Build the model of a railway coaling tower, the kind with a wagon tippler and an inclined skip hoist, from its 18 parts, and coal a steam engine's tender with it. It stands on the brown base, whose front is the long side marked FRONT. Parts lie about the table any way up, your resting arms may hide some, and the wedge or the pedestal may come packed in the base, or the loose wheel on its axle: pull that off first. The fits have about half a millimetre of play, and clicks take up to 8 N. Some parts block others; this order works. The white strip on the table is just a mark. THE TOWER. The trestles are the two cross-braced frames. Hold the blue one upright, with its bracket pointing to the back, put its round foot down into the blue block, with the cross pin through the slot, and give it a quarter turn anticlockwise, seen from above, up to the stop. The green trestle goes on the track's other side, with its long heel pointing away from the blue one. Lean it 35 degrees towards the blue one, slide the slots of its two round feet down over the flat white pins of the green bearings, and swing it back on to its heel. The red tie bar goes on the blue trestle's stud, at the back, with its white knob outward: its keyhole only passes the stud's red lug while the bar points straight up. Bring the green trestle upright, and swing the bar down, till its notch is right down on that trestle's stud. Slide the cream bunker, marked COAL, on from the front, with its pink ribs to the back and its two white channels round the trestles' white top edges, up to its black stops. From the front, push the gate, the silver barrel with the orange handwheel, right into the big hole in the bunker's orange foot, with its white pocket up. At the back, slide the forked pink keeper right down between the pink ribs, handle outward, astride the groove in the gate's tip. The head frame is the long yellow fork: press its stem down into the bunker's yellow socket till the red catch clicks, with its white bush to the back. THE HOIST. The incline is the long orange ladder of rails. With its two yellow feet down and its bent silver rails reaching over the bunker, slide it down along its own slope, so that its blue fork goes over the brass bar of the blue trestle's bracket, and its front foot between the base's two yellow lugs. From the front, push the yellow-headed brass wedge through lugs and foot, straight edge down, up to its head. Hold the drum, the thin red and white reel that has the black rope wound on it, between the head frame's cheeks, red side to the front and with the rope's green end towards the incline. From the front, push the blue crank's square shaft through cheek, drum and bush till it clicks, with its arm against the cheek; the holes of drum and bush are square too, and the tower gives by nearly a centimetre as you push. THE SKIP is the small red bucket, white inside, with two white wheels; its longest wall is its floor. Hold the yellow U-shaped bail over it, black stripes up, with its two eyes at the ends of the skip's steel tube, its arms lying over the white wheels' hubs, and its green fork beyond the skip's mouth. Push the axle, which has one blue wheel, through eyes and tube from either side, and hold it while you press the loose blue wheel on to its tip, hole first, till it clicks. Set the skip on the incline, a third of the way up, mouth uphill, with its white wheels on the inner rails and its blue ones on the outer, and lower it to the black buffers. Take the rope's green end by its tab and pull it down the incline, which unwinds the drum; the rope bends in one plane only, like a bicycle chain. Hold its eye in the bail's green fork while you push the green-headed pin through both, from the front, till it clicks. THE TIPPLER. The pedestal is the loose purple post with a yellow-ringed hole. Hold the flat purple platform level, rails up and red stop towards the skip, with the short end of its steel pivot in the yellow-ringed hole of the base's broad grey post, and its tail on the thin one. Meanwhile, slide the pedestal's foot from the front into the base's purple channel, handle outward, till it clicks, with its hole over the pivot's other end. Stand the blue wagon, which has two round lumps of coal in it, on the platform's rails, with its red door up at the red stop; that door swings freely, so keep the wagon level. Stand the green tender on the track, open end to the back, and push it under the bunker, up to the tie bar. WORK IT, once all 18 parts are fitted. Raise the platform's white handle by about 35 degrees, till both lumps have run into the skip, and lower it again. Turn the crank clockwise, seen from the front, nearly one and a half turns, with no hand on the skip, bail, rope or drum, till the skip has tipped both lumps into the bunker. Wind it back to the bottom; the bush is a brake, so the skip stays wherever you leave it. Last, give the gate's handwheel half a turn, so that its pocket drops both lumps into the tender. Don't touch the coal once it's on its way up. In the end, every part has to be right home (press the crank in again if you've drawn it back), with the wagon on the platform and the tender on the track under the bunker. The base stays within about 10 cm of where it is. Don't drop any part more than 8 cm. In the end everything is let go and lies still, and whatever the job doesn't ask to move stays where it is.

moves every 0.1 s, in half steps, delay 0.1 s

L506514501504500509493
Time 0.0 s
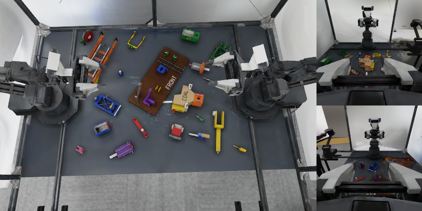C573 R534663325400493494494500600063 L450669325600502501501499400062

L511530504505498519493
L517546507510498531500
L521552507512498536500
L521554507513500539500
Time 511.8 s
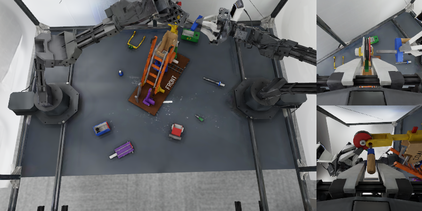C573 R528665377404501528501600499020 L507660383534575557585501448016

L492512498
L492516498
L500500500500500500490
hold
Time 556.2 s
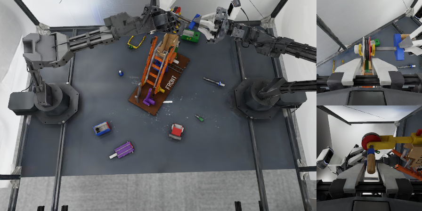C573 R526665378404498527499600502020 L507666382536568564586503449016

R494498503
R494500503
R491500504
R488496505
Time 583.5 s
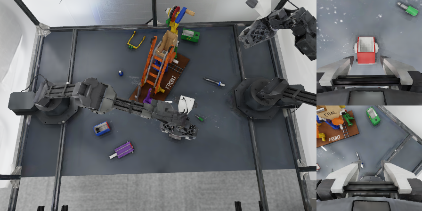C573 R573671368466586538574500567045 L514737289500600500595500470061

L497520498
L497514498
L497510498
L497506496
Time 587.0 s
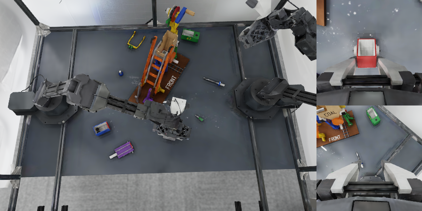C573 R573671368466586538574500567045 L506737287499600501597501475040

L499490493
L499488493
L500488496
L499488493
L500486496
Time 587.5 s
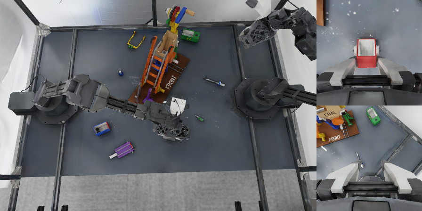C573 R573671368466586538574500567045 L506738287499600501597501475040

L499486493
L502486497
L502492497
L501496498
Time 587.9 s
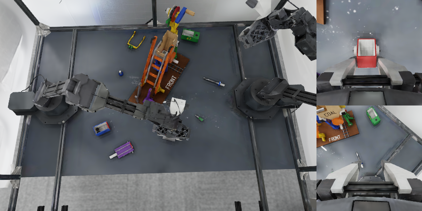C573 R573671368466586538574500567045 L506736287500600500597500476040

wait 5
L502504501
L502508501
L500514500
L499520502
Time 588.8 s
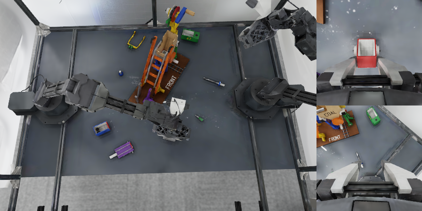C573 R573671368466586538574500567045 L507736286500600500597500476040

L497524501
L496524503
L496526503
L496526503
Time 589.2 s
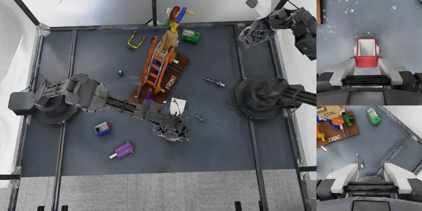C573 R573671368466586538574500567045 L507737286502600499597498476040

L495524502
L494524503502498505490
L494524503502498505490
L494524503
L495524502
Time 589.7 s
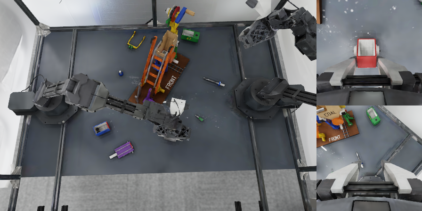C573 R573671368466586538574500567045 L507737286502600499597498476040

L494522503
L496514503
L499506502
L497506501
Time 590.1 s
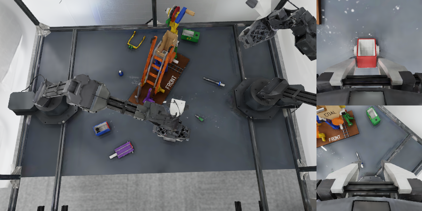C573 R573671368466586538574500567045 L507740286500600500597500476040

hold
hold
L499500502499500502523
L500500500499500502523
L500500500500502500519
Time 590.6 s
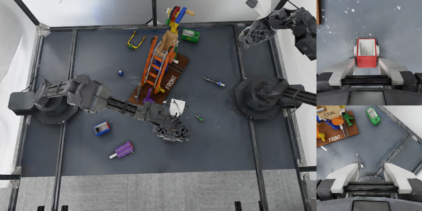C573 R573671368466586538574500567045 L506740286499600500597501476058

hold
hold
hold
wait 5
L500480500
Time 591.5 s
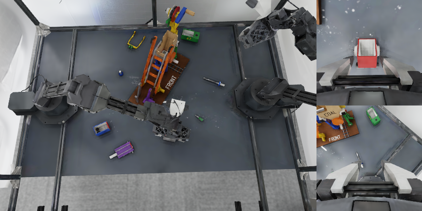C573 R573671368466586538574500567045 L506740286499600500597501476061

L500456500
L505412498498498499479
L511372497497498496479
L516348513498500492488
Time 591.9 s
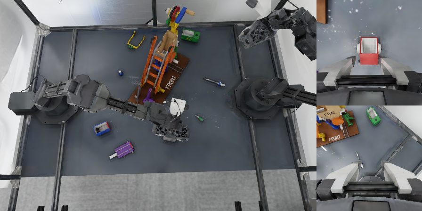C573 R573671368466586538574500567045 L506732286496600501597504476042

L512344527499502490500
L512362564501502487500
L514380597502502485500
L512404605502500485500
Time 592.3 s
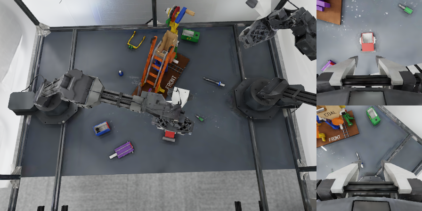C573 R573671368466586538574500567045 L507712294501600501596500472041

L508424601502500485500
L500434582502502488500
L498454554500502491500
L494460556502502492500
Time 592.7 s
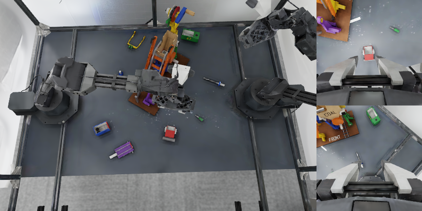C573 R573671368466586538574500567045 L508702309507600502595494471041

L491460566505502491500
L490454579506502490500
L492462564503500490500
L487464564503500490500
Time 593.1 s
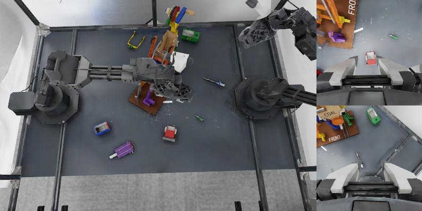C573 R573671368466586538574500567045 L507697320511599504594491468041

L483464568505502491500
L480460576508502491500
L485466563505500491500
L480468564504500493500
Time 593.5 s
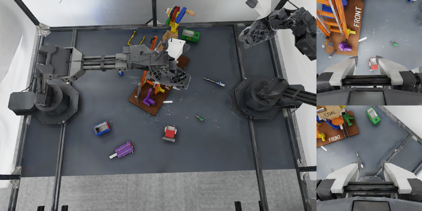C573 R573671368466586538574500567045 L505693330515599507593488466041

L476468564506504494500
L470462577509504491500
L477470561507500492500
L476470560507500492500
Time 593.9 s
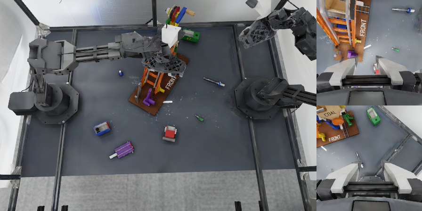C573 R573671368466586538574500567045 L501689341518598510592487463041

L471470564508504493500
L463466574508504493500
L471474560507500495500
L468476558507500495500
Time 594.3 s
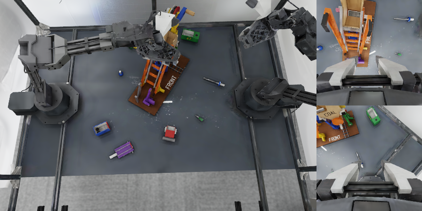C573 R573671368466586538574500567045 L497686350521597513591486460041

L462474559510502494500
L456468567511504492500
L466476557507500495500
L464478556509500496500
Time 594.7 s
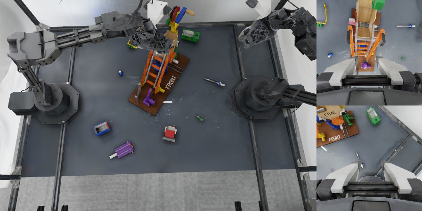C573 R573671368466586538574500567045 L491681361524595518589486458041

L457480556511502497500
L450474561514504496500
L459480553509500496500
L458482550509500496500
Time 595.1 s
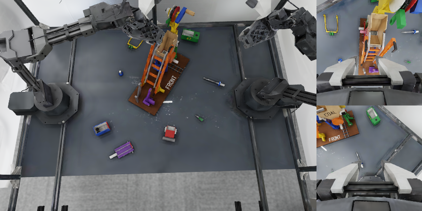C573 R573671368466586538574500567045 L484678370525594524588487455041

L451484551512504500500
L442480559514504499500
L457486549510500499500
L453490547510500499500
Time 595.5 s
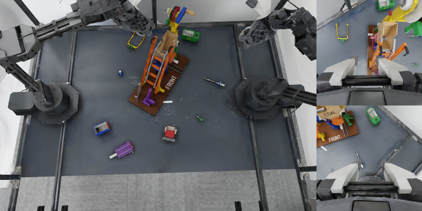C573 R573671368466586538574500567045 L475675379526592529587490452041

L448496549513502501500
L437496559516502500500
L451498546512500500500
L458516543511498501500
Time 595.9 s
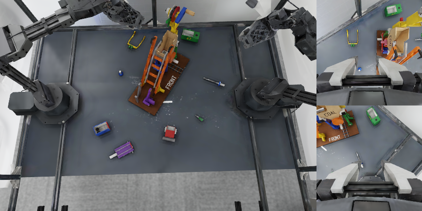C573 R573671368466586538574500567045 L466674387527590536586494450041

L457534545512498502500
L453544552516500504500
L464530540511498501500
L479544529506498501500
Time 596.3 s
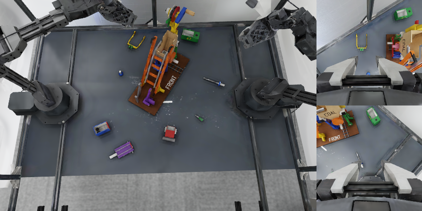C573 R573671368466586538574500567045 L460680394525587542586500450041

L486562524505498503500
L488578525507498504500
L490564522
L494572515
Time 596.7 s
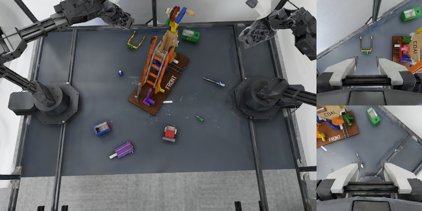C573 R573671368466586538574500567045 L458689397524586546586503449041

L494584510
L495596509501498503500
L496572507
L496572500499500502500
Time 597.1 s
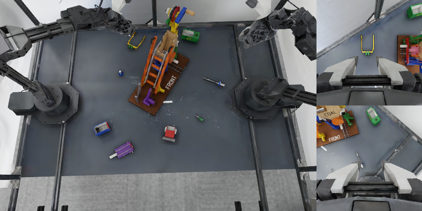C573 R573671368466586538574500567045 L457701398524585547586504450041

L492582493497500501500
L491596491496502500500
L492574493
L490572490495502502500
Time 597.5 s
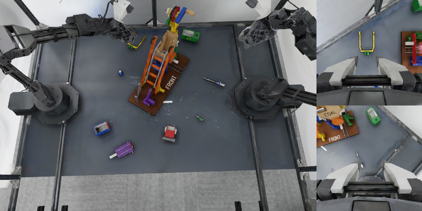C573 R573671368466586538574500567045 L457712397525585546585503448041

L487576486493502501500
L486576483493500501500
L487566486
L488552489496500500500
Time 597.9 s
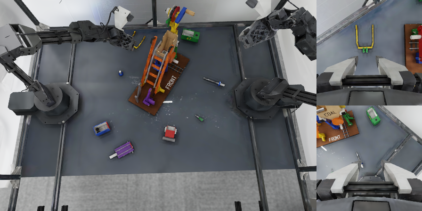C573 R573671368466586538574500567045 L456722395526586544585501447041

L493546496
L496540503
L495540504
L494536503
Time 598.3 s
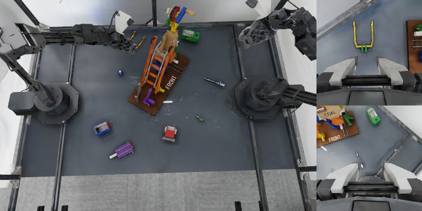C573 R573671368466586538574500567045 L456727395528586544584500446041

L494534503
L494532503
L494534503
L494530503
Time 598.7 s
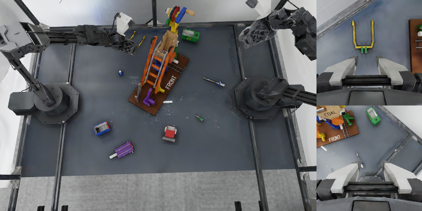C573 R573671368466586538574500567045 L457730396527586543584500446041

L495524502
L493516501
L493514501
L496512500
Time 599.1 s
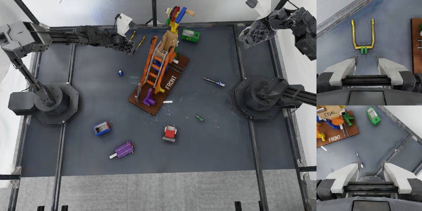C573 R573671368466586538574500567045 L457731396527586543584501446041

L495512502
L494510499
L497508498
L498504499
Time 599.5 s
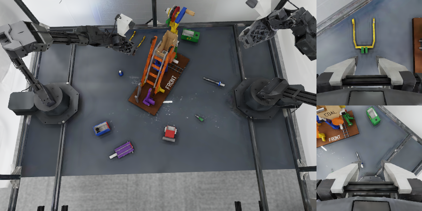C573 R573671368466586538574500567045 L456732396527586543585500447041

L498504499
hold
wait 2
L499510506497500501500
L498518512496498503500
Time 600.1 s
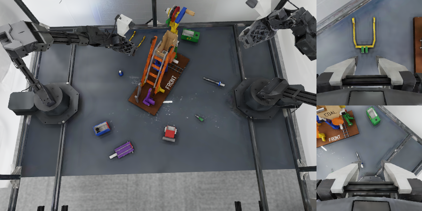C573 R573671368466586538574500567045 L456734396526587542585500447041

L503524520
L510520524
L512514523501498498500
L514506519
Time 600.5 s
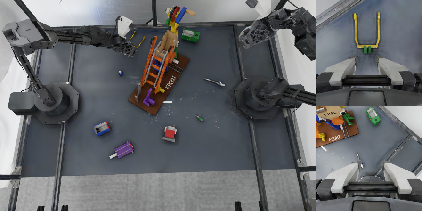C573 R573671368466586538574500567045 L455739398524588540585501448041

L515504518
L516504516
L515502515
L515502515
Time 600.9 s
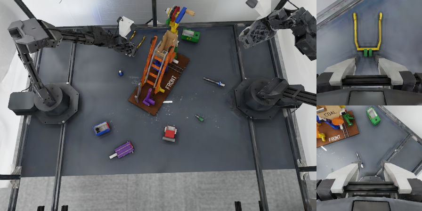C573 R573671368466586538574500567045 L455742399523589540586501448041

L514502517
L513498514
L513492510
L511492509
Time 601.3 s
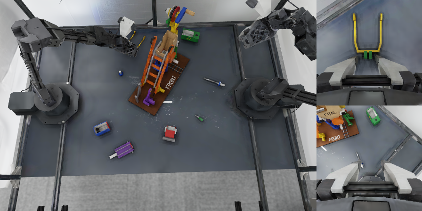C573 R573671368466586538574500567045 L456743400523588540586501448041

L511492509
L511490509
L509492508
L509492505
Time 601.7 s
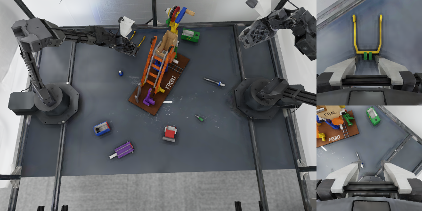C573 R573671368466586538574500567045 L457743401524588541586501449041

L504496505
L503498502
L502498501
hold
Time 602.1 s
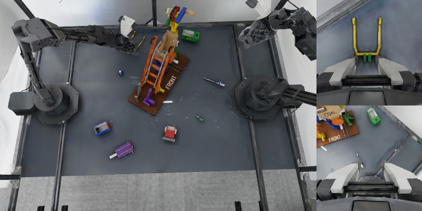C573 R573671368466586538574500567045 L457742401524588541586500449041

hold
L502498501500500500460
L500500500500500500460
L500498500500500500474
L498500499500500500483
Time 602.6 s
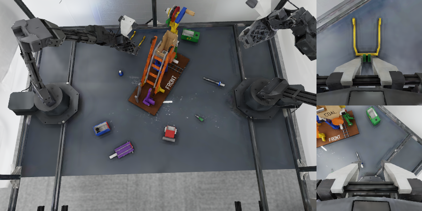C573 R573671368466586538574500567045 L457742402524588541586500449017

L498500499500500500483
L498500499500502500483
hold
hold
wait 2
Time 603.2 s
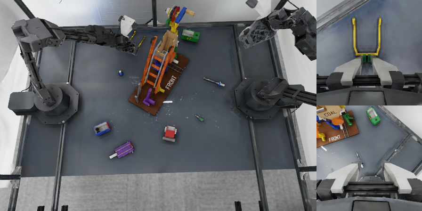C573 R573671368466586538574500567045 L458742402525588541586500448017

hold
L498478499
L498456499
L501412510503496499490
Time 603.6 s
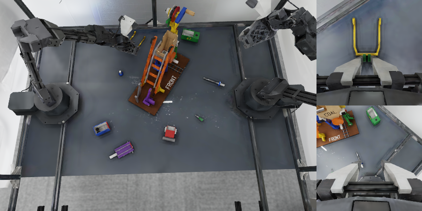C573 R573671368466586538574500567045 L457740401524588540585501447017

L506382517504494500490
L512360520507494499490
L514356517506496497490
L518356505508500493490
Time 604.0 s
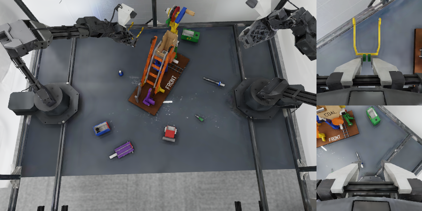C573 R573671368466586538574500567045 L457723403522588543586503450017

L524354498510504490490
L536360488519512483490
L546366482525516480490
L557382477532520476490
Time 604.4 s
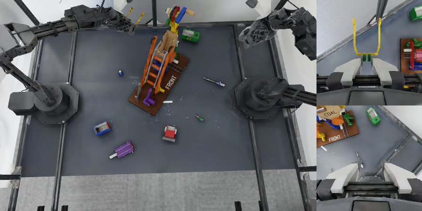C573 R573671368466586538574500567045 L460698403529582549585502447017

L561398477534522476490
L564412472533524473490
L561422465532526472490
L558434454528528474490
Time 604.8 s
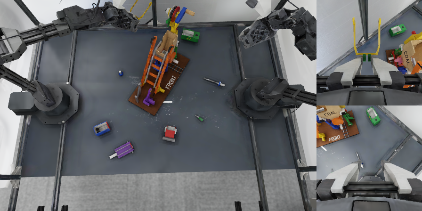C573 R573671368466586538574500567045 L469684399545568558578501438017

L558436445526530473490
L557440435524532474490
L556442428523534476490
L548446426519534478490
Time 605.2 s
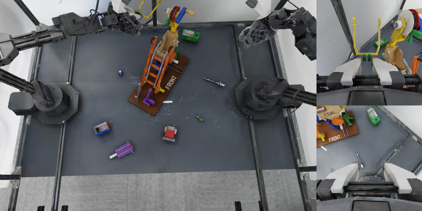C573 R573671368466586538574500567045 L479672390567548557565501424017

L544452426516532479490
L531464440512526484490
L529468436511526485490
L528468429509528484490
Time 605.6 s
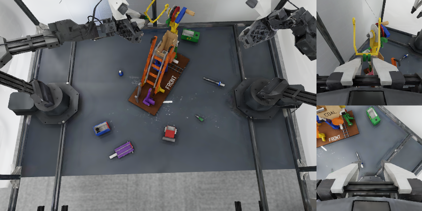C573 R573671368466586538574500567045 L485664379580535549552501414017

L525472434508526486490
L523474426507528488490
L521474422507530488490
L518476427507528488490
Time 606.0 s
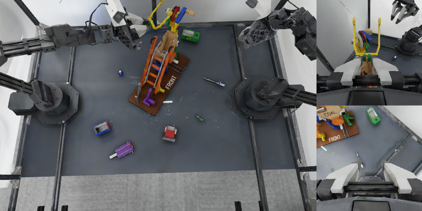C573 R573671368466586538574500567045 L488659368589526537538502407017

L515480424506530490490
L512480417505532491490
L509484423504530493490
L506488423506530494490
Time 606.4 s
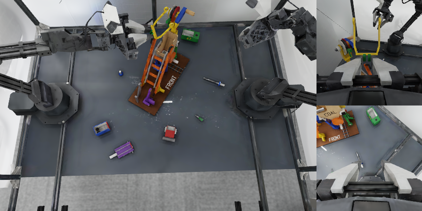C573 R573671368466586538574500567045 L490655355596518522522502402017

L503492429505528496490
L502494435502524497490
L502496444502520497490
L504498461501514498490
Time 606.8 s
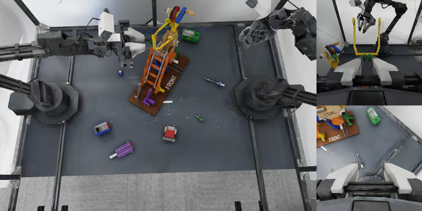C573 R573671368466586538574500567045 L490653345599515509508505400017

L502500467501512498490
L502504471500510500490
L502502471500510500490
L502504471500510500490
